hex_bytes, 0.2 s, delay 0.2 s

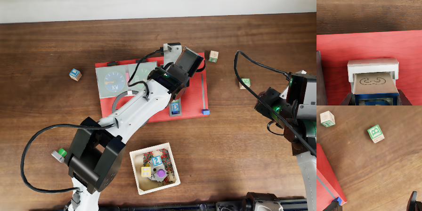R 309 664 268, 5 80 60, 88 25 -40, 50. L 49 765 412, -2 76 65, 100 -4 8, 30. Camera 895, 1 93 36, 100 -1 0

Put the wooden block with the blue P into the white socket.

8008008008008008007FB8088187F57E27FD80B78A
